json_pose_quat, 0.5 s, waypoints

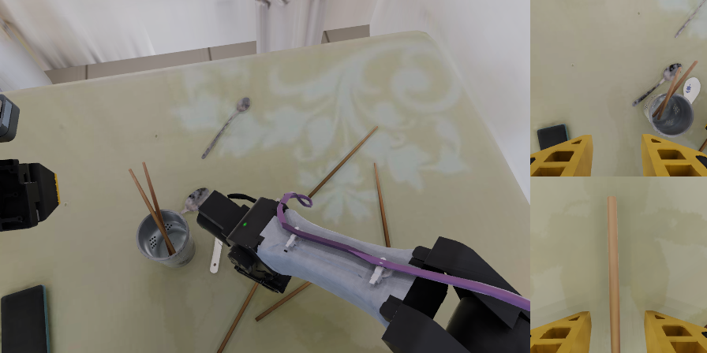R 212 9 13, -2 -2 -100, -56 -83 3, 30. L 277 275 303, 45 -1 -89, 1 -100 2, 28. Camera 97 19 698, 40 -4 -92, -9 -100 0
{"right": {"position": [0.212, 0.009, 0.013], "rotation": [0.012, 0.956, -0.293, -0.007], "gripper": 0.030}, "left": {"position": [0.277, 0.275, 0.303], "rotation": [0.008, 0.972, 0.009, 0.233], "gripper": 0.028}}

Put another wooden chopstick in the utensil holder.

{"right": {"position": [0.217, 0.011, 0.009], "rotation": [0.001, 0.955, -0.296, -0.005], "gripper": 0.031}, "left": {"rotation": [0.007, 0.973, 0.009, 0.232]}}
